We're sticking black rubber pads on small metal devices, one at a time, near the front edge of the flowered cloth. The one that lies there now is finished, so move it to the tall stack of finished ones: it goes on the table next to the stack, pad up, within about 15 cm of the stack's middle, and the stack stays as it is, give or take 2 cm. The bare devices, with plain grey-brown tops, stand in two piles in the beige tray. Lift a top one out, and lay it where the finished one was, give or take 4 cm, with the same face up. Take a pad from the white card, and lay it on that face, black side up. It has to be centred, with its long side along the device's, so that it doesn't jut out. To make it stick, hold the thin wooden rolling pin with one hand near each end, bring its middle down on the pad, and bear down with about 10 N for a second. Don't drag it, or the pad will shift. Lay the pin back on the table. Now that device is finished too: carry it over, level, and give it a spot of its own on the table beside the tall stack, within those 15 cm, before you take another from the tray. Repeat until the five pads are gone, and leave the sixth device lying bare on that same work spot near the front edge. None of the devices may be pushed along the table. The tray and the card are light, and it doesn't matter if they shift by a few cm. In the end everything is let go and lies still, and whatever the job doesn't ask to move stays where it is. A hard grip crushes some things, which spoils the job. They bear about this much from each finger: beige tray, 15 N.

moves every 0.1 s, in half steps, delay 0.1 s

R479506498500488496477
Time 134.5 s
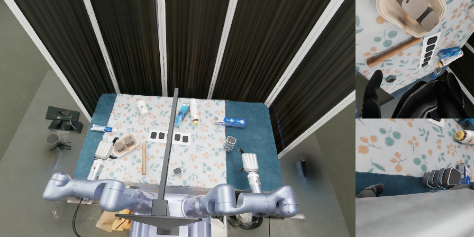C559 R596789352456580541506457590100e612714281 L411786370566568532506453588100e377716300

R456514498500474491477
R438520498498464490493
R435522496499462488500
R433522495499462488500
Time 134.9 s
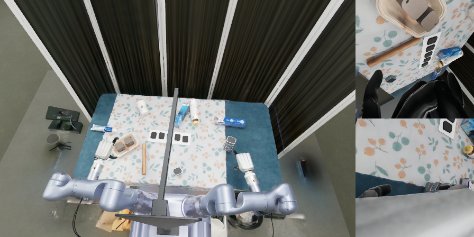C559 R588792352454583533486457589078e612715284 L411786370566568532506453588100e377716300

R433524495497462487500
R435522496497462487500
R436522495499462488500
R436522495499460488500
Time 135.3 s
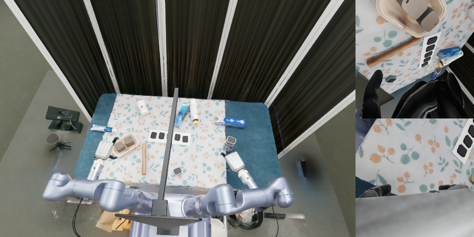C559 R574796351454587519459460582078e611716291 L411786370566568532506453588100e377716300

R433524495497460487500
R433522495499462488500
R434524494499462488500
R434524494497462487500
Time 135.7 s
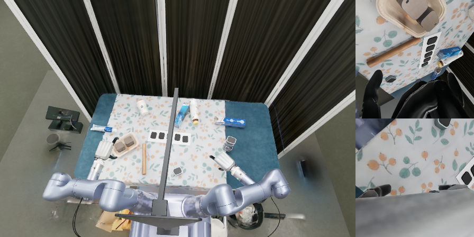C559 R561801351458591506435465568078e609716300 L411786370566568532506453588100e377716300

R435522496498462486500
R435522496500460487500
R434522494499460488500
R434522494499462488500
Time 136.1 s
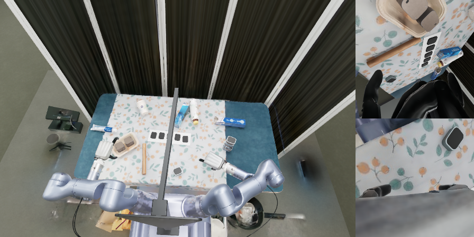C559 R547805350467594495416473547078e605715311 L411786370566568532506453588100e377716300

R434522494499462488500
R436524495497462487500
R436524495498462486500
R436522495500460487500
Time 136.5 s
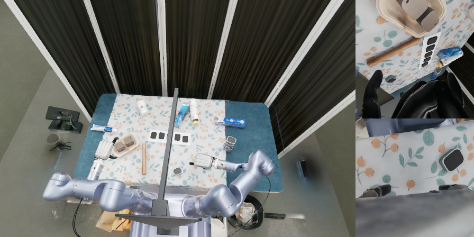C559 R534809349477597487404481523078e597715322 L411786370566568532506453588100e377716300

R436522495499460488500
R437524495500462487500
R436524495500462487500
R440520495499464488500
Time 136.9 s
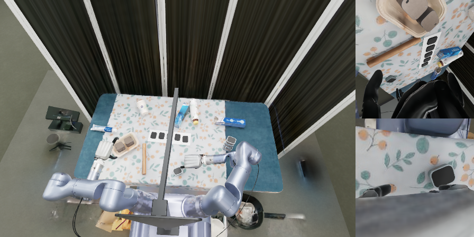C559 R520814348491598482401490495078e584715334 L411786370566568532506453588100e377716300

R451518495500468491500
R462514496500474491500
R478508495500486496500
R481506497501490498500
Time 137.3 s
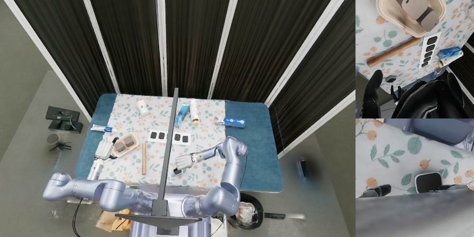C559 R511817348501598480403496476078e571716340 L411786370566568532506453588100e377716300

R481508497500488496500
R479506496500486496500
R484506496499488497500
R487506496499492497500
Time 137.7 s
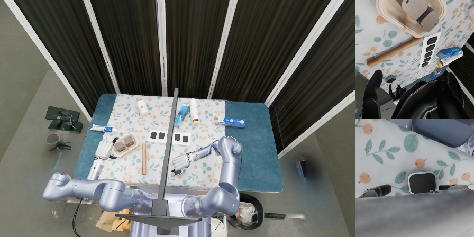C559 R507818348505598480405498469078e566717342 L411786370566568532506453588100e377716300

R486504497501492498500
R486504497499492497500
R486506497499490497500
R493504496501494498500
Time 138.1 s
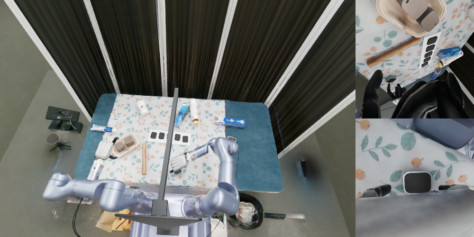C559 R504819348507598481407500464078e562718343 L411786370566568532506453588100e377716300

hold
hold
hold
hold
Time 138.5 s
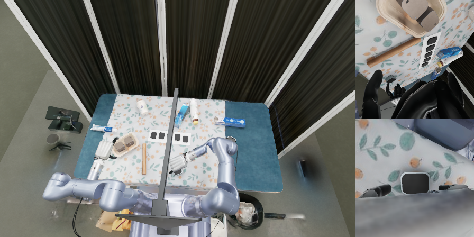C559 R504819347508598481407500462078e561718343 L411786370566568532506453588100e377716300

hold
R499512502
R499522502500498500500
R500516496
R501514494
R499518497
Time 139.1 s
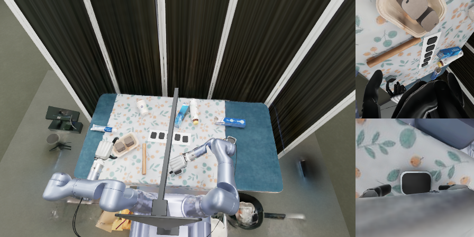C559 R504822348508598482408501461078e560721343 L411786370566568532506453588100e377716300

R500520496
R498510495
R500508496
R499512497
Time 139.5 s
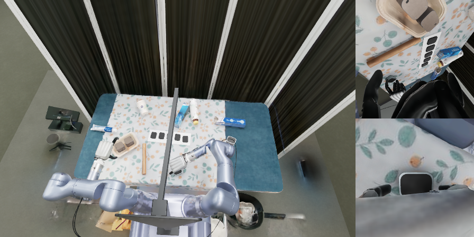C559 R504825348508598482408501461078e559725342 L411786370566568532506453588100e377716300

R500516496
R501514494
R501508494497498501494
R500504496497498501494
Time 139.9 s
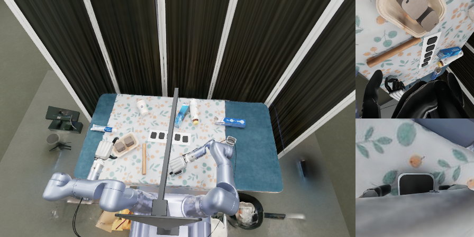C559 R504828348508598481408501461078e559727341 L411786370566568532506453588100e377716300

R499502497500500500488
R500500496500500500488
R499500497500500500488
R497498501500500500488
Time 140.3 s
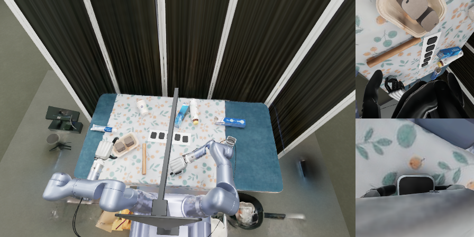C559 R504828347509598481408501461060e559728341 L411786370566568532506453588100e377716300

R498498499499500502488
R498500499499500502494
R499500497498500499494
R499500497498500499494
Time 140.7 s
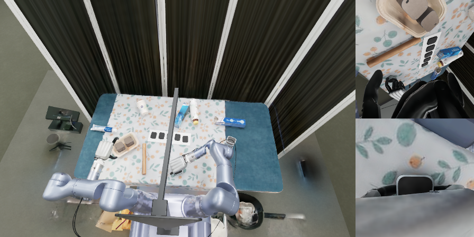C559 R504828347508598481408500461057e559728341 L411786370566568532506453588100e377716300

R502500501500500500504
hold
hold
hold
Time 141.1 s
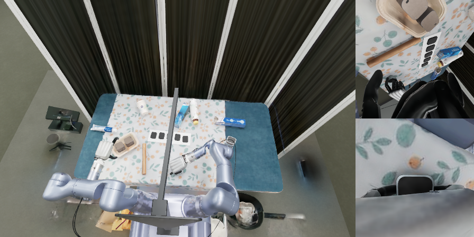C559 R504828347508598481408500461057e559728341 L411786370566568532506453588100e377716300

hold
R500488500500500500490 L504512513492490503463
R500478500 L508522529484482505463
R517476506502512501490 L515526537479478505488
R534480508502522501490 L513528540479476507500
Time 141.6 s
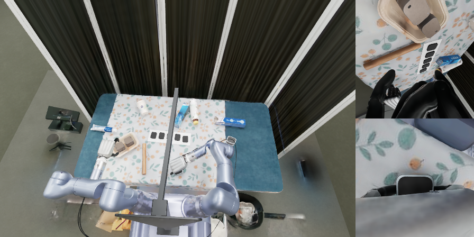C559 R504825347508598481408500462057e561725341 L412789374560573532500460592062e378715303

R555490510499532497490 L516530539477474506500
R563494512498538499490 L516530539478474504500
R570498513500540500490 L518530540478474504500
R568498512500540500490 L518532540478474504500
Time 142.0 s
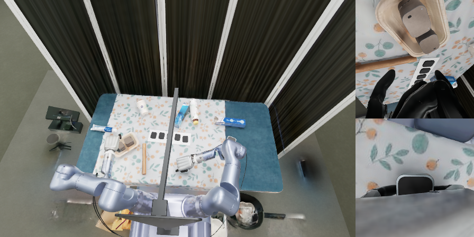C559 R516823349503598480401500483057e573719339 L413796382549582530485474595062e381718311

R566498511498540499490 L520530541479474505500
R566500511500538500490 L518530540479474505500
R568500512500538500490 L518530540479474505500
R569500510498540499490 L515530541479474507500
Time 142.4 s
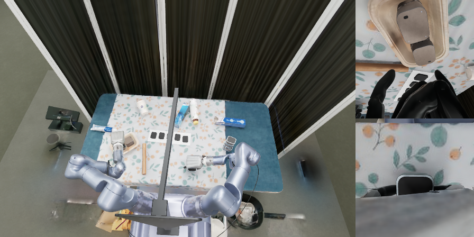C559 R530823351498598479401500510057e587718331 L416802390539589525468488594062e390723325

R568498512500540500490 L518530540479474507500
R566498511500540500490 L518530540479474507500
R568500512500540500490 L513518522487484503500
R568500512500538500490 L510504507496494498500
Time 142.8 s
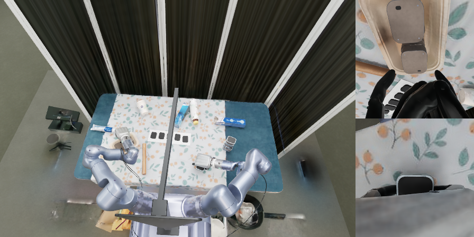C559 R544823353492598481407500538057e597717322 L418808398530594517453499588062e402726337

R569500510498538499490
R567498509500540500490
R569498510500540500490
R569500510499540502490
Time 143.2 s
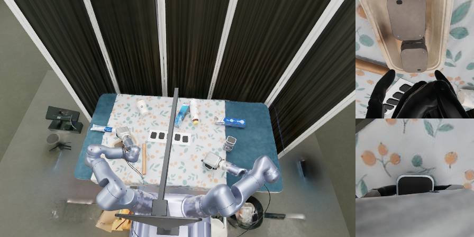C559 R558823355487598484421500562057e603717313 L419809398530594517451500587062e403727338

R568500512500538500490
R566498511500538500490
R566498511500538500490
R569500510500540500490
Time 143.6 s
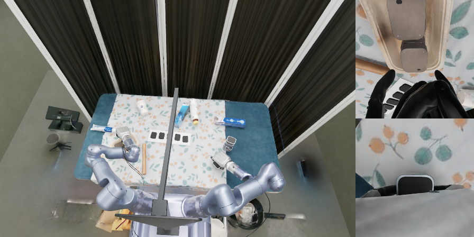C559 R572823357483598488441500581057e607717305 L419809398530594517451500587062e403727338

R569500510500540500490
R567500509499538502490
R563500509499536502490
R555502507498530499490
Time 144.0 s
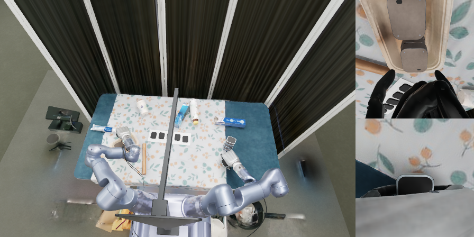C559 R586823359480598493466500594057e609717299 L419809398530594517451500587062e403727338

R542502505500524500490
R531504505500520500490
R525508504500516500490
R518508505499512502490
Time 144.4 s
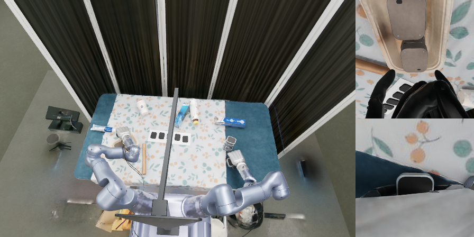C559 R594824360480598496482500598057e610718297 L419809398530594517451500587062e403727338

R517508502499510502490
R510504503500508500490
R504508500
R497512501
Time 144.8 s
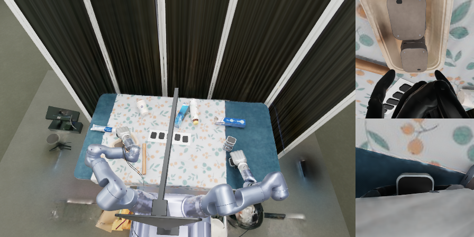C559 R597825360480598497488500599057e610719296 L419809398530594517451500587062e403727338

R498514499
R498514499
R500510500
R500504500500500500521
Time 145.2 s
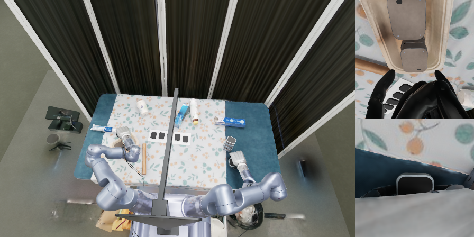C559 R597827360480598497488500599057e609722296 L419809398530594517451500587062e403727338

R497500501500500500521
R497500501499500502510
R498500499499500502505
hold
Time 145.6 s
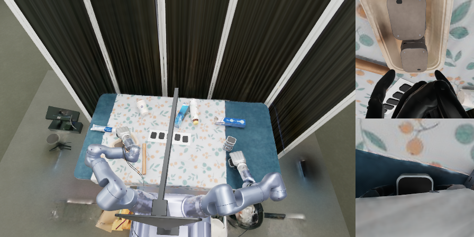C559 R597828360479598497488500599066e609722296 L419809398530594517451500587062e403727338

hold
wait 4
R499492502
R499484502
R502478501 L500510500492494512500
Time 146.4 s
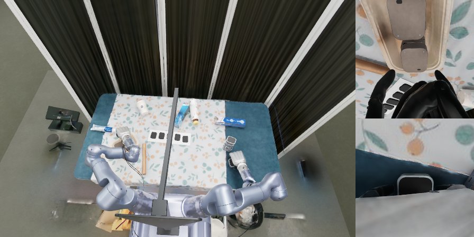C559 R597827360479598497488501599067e610721296 L419809398530594517451500587062e404727339

R502474501 L501518498487488522500
R501474503 L509524500487488521500
R501476503 L504524500490490515500
R501480503 L503520499492492512500
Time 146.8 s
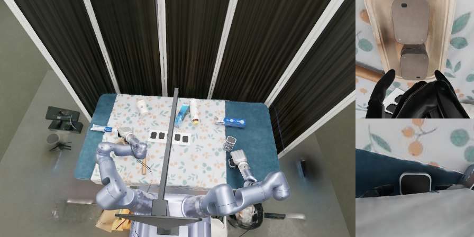C559 R597822360479598497488501599067e610716296 L419812398516598510445500584062e414731343

R501488503 L503512499496496507500
R499490502 L503510499
R500488500 L498510499
R501484503 L499512502
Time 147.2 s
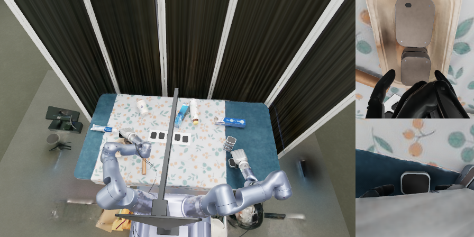C559 R597819360479598497488501599067e611714296 L419815398511599508443500582062e419733344

R501484503 L499514502
R501486503 L500512500
R502494501 L500506500500500500494
L498502499500500500494
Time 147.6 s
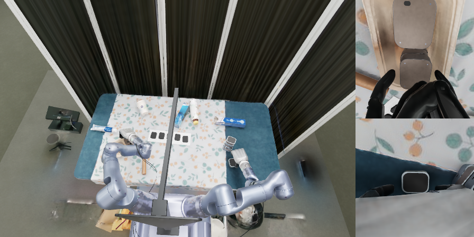C559 R597817360479598497488501599067e611711296 L419817398511599508443500582062e420735343

L497500501500500500488
L500500500500500500488
L497500501500500500488
L497500501500500500488
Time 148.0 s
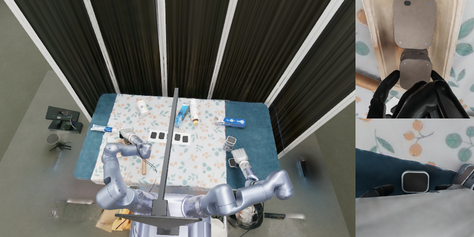C559 R597817360479598497488501599067e611711296 L419817398511599508443500582046e420735343

L498500499500500500488
L500500500500500500494
L500500500500500500494
L500500500500500500494
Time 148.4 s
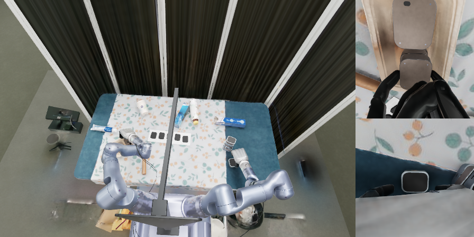C559 R597817360479598497488501599067e611711296 L419817398511599508443500582046e420734343

L500500500500500500504
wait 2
R480502504500502509500 L500488500500500500490
R461502507498504517500 L500476500
R444504510498506521500 L510472494500512500490
R436504512498506526500 L525474486500524500490
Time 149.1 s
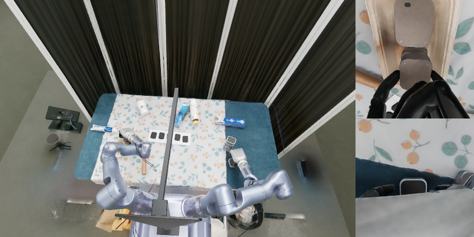C559 R592817361472596497490500600067e611712296 L420814397512599508445500583046e418733344

R432506511497506528472 L530484479500532500490
R434506512496506525472 L533492479502538501490
R432506511495506527488 L535500475500540500490
R432506511497506528500 L537504476500540500490
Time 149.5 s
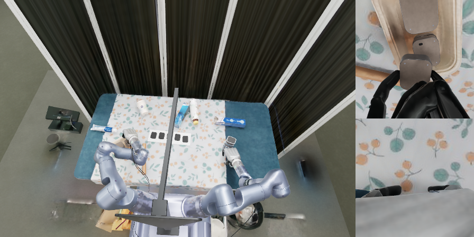C559 R579818363454589497496501600043e610716298 L427812393513599505466500594046e413730343

R434506512498506526500 L536504478500540500490
R434506512498506526500 L538504477500540500490
R434504512497508528500 L538504477500540500490
R435506510495508527500 L538506477500540500490
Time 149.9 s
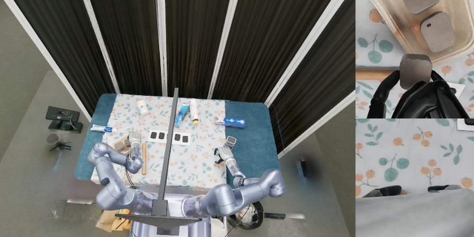C559 R566819366437578499501502600043e608722300 L435813388514599501495500600046e408727341

R434506512495506527500 L538506477500540500490
R434504512498506526500 L539506475500540500490
R461502507500502513500 L539506475500540500490
R487500503 L538506477500540500490
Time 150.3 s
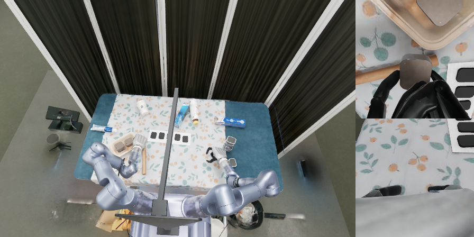C559 R553820368424565500505505600043e606728301 L443814384514599497523500597046e405725340

L538506477500540500490
L539506475500540500490
L538506474500542500490
L537506476502542501490
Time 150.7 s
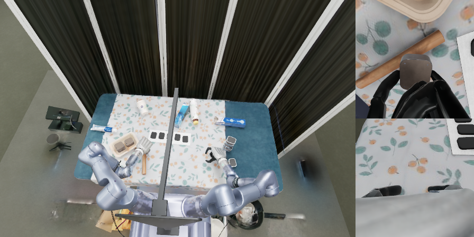C559 R552820368424564501505505600043e606729301 L451815379513599493550500587046e403722340

L537506476501540503490
L539506475500540500490
L540504478500542500490
L538506479501542503490
